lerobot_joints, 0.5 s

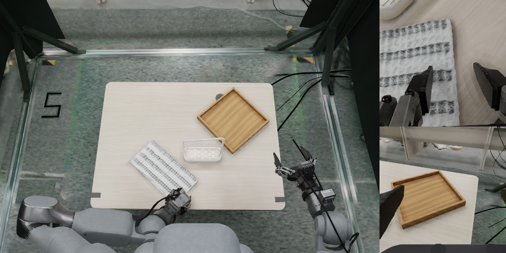R joints -101 62 72 133 40 -32 -25, 417 -329 260, 92 25 -31, 26 -96 0, 100. L joints 14 -39 79 -132 -67 21 -58, 309 31 17, 57 -33 -75, -65 -74 -17, 44. Camera 41 9 1320, 40 1 -92, 1 -100 0
{"right_j1.pos": -101.3, "right_j2.pos": 62.0, "right_j3.pos": 72.1, "right_j4.pos": 133.2, "right_j5.pos": 40.1, "right_j6.pos": -31.8, "right_j7.pos": -24.8, "right_grip.pos": 100, "left_j1.pos": 13.8, "left_j2.pos": -39.3, "left_j3.pos": 78.6, "left_j4.pos": -131.8, "left_j5.pos": -66.5, "left_j6.pos": 21.0, "left_j7.pos": -57.8, "left_grip.pos": 44}

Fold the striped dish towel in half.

{"right_j1.pos": -101.3, "right_j2.pos": 62.0, "right_j3.pos": 72.1, "right_j4.pos": 133.2, "right_j5.pos": 40.1, "right_j6.pos": -31.8, "right_j7.pos": -24.8, "right_grip.pos": 100, "left_j1.pos": 14.1, "left_j2.pos": -39.8, "left_j3.pos": 78.7, "left_j4.pos": -131.1, "left_j5.pos": -65.8, "left_j6.pos": 20.3, "left_j7.pos": -57.6, "left_grip.pos": 44}
